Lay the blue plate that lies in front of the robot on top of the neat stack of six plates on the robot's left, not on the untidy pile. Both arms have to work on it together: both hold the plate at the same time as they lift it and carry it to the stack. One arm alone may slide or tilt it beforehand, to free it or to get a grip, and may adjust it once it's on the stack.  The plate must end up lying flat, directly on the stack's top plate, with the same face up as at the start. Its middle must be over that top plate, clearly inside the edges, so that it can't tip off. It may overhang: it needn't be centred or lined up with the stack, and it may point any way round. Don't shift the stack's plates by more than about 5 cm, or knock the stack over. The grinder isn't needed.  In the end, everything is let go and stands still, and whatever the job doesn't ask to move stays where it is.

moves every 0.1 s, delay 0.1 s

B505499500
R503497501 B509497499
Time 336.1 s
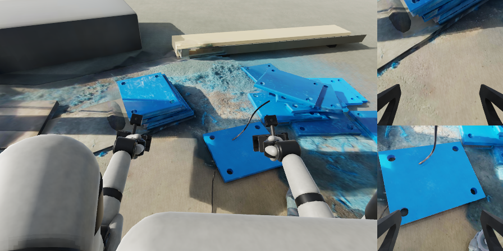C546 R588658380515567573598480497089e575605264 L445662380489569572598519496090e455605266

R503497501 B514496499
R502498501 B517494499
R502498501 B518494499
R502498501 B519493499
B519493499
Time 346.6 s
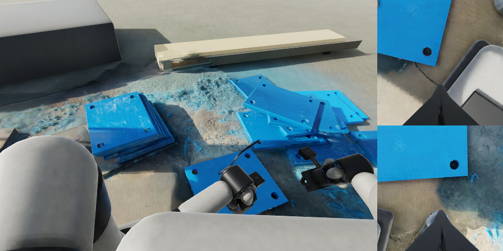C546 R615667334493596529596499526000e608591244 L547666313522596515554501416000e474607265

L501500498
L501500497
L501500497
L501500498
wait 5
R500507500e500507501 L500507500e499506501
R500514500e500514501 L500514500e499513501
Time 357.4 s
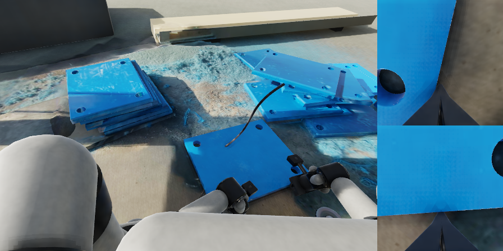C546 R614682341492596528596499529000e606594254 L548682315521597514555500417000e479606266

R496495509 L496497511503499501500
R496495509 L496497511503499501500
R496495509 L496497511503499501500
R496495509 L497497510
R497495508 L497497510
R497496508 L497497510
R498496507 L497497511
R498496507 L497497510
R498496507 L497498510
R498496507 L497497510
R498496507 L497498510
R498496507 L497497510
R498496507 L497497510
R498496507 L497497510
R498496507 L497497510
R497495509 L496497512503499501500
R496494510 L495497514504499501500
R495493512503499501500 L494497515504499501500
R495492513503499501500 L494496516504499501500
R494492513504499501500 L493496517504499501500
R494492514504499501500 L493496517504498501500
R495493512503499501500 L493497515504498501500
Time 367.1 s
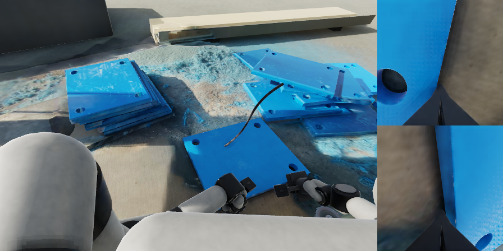C546 R611683342490590543479456587000e616584252 L547681318521597514556500417000e478605267

hold
hold
hold
R499500503
R498501505
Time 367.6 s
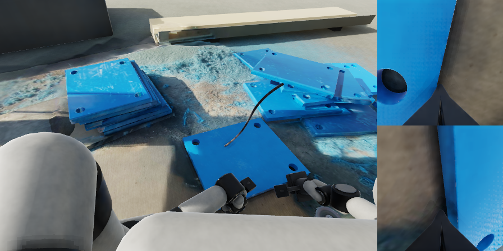C546 R611683341490590542479457588000e616584252 L547681318521597514556500417000e478605267

R498501506 L500501500
R499501505 L501500500
R499501504
R498500503500499501500
R497498504 L500500500
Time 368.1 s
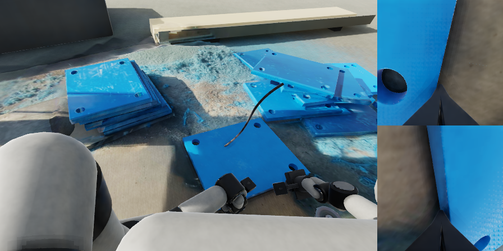C546 R610683343491590542479457588000e615584253 L547681318521597514556500417000e478605267

R497497505 L501499500
R497497506 L501500500501501500500
R497496507501499501500 L501500500
R497496508
R497495509502500502500
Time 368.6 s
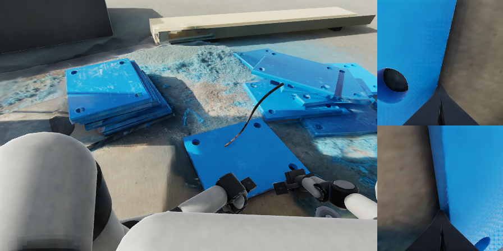C546 R610683343490591541478458588000e615584254 L547681318520597515555501417000e478605267

R496495510503500502500
R495496511503500501500 L501501501
R495496513503500501500
R494495515503500502500 L501501501
R493494518504500502500 L501502502500499500500
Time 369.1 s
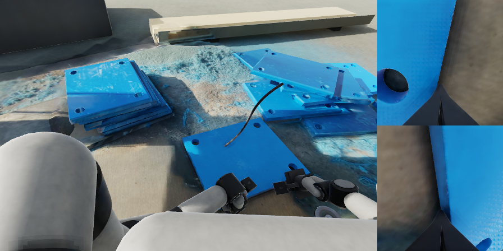C546 R610684344489591540477459588000e614585255 L547681318520597515555502417000e478605268

R500500500500500500500 L500500500500500500500 B500500500
R500500500500500500500
R498499501 L499501499
R500500503
R501499502
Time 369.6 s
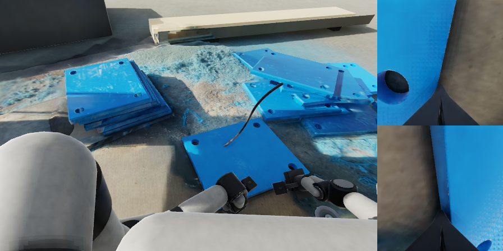C546 R610684344489591540477459588000e614585255 L547680318520597516555502417000e479605268

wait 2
R508497497 L507502498
R514493493 L514502497
R523495500502502500500 L521503501501501501500
R530499507503505500500 L524504502501502501500
R519502506502504500500 L518504499
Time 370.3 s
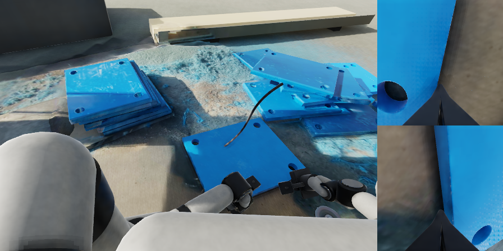C546 R616682343490591541479458588000e616583255 L552680320519597517555504416000e483604269

R511500509503503501500 L515503501501502499500
R513500511503503501500 L514505501501503500500
R520500510502504500500 L515506499
R512499507 L512503498
R506498508503501500500 L510503498500501500500
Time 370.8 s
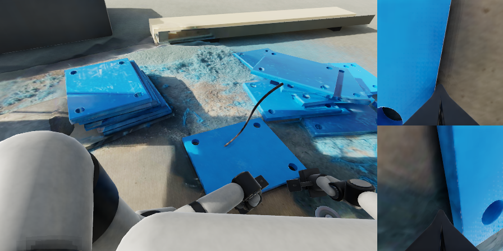C546 R624683346492590543485456589000e614584258 L558681322519596518552506415000e489603272

R508501506 L508505497
R510502504502502500500 L509505496499502500500
R508499506 L510504497
R506499506 L508504497
R508500505502501500500 L508505496499501499500
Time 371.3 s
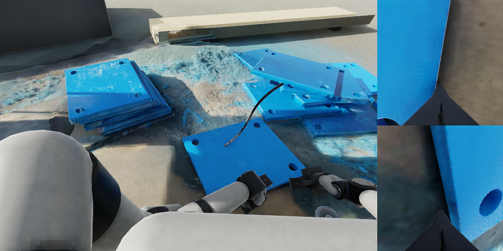C546 R628683348492589545487454588000e613585261 L561681323519596519551507414000e492602274

R508500505 L508505497500501499500
R505500504 L506505496
R502500504 L504504495
R501499503 L502505494
L501505493
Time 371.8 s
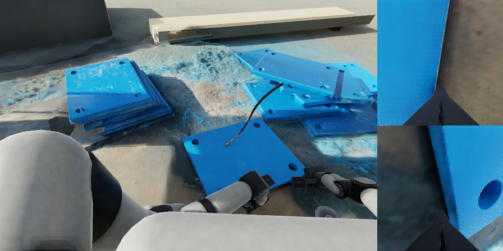C546 R630683349492589546488453588000e611585263 L563681324520596520551508414000e494601274

L501505494
L502505494
L501504495
L501503496
L501502497
L501502498
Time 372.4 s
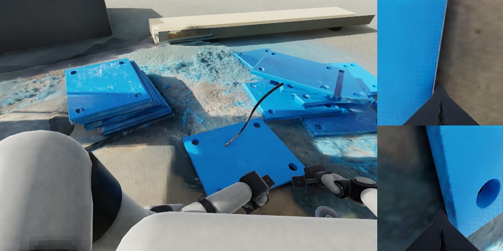C546 R630682349492588546488453587000e611585263 L563681324519596520550508414000e494601274

L501502499
L501502499
L500502499
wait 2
R500504501 L499502501
R499506503 L499503502
R498508503 L499503503
R496507505 L499503505
R497504505 L499501507
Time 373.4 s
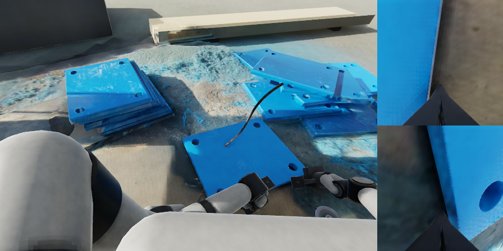C546 R630684350493588547487453587000e610586265 L563683323520596519550507414000e494601274

R496501505 L497500508
R496500505 L496498510
R497500504500501501500 L496499509501499501500
R496499506 L496499509
R495498507501500501500 L495499508
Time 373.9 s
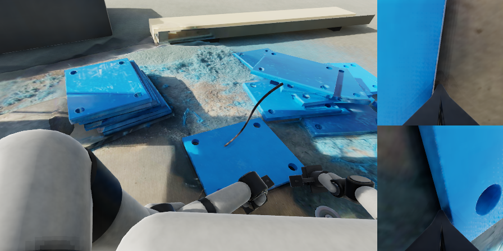C546 R629684351493588547487453587000e609586267 L563683324520596519549507413000e494601275

R494497508 L495498509
R493496509 L495499509501499501500
R491495511 L494498510
R491494513503499502500 L493498511
R491494514504500502500 L493498512
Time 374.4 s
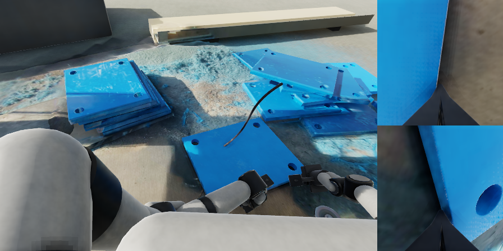C546 R629684352493589546488454588000e609586267 L563682325520596518549507413000e494600275

R490494514504500502500 L493498513503498501500
R489494515504500501500 L492498514503498501500
R488494516504500501500 L490498515503497502500
R487494518504500502500 L489498516503497502500
R486493518504500502500 L488498517504497502500
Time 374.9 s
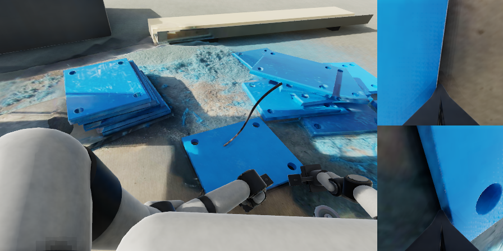C546 R629684352494588547488453587000e608586267 L563682325520596518549506413000e494600276

R484493519504499502500 L488497518504497502500
R484493520505499502500 L486498519504497502500
R483493521505500503500 L485498520504497503500
R482493521505500503500 L484498521505497503500
R481493521505500503500 L484498522505497503500
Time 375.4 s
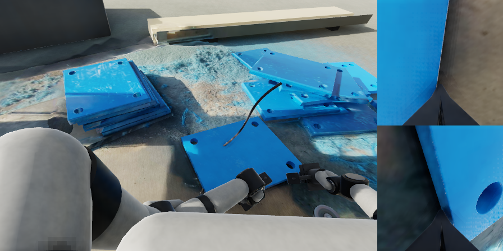C546 R628684354495588548489452587000e607587268 L562682326520596519550506414000e493600276

R480493521505499503500 L483499522505497503500
R500500500500500500500 L500500500500500500500 B500500500
R500500500500500500500 L500500500
R499498504
L498500502
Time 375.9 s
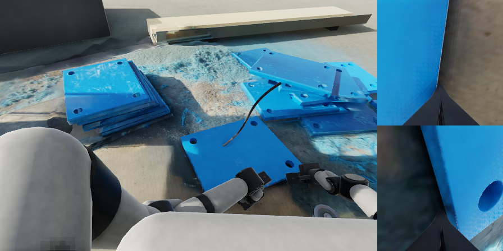C546 R628684355495587549489451587000e608587267 L561682327520596519551506414000e493600276

R500502499 L498500502
L498500503
R500502499 L498501503
R499501501 L497500505
R497500503501500501500 L495500507501499501500
R495498505 L494499509502499501500
R494497507502499501500 L493498511503499502500
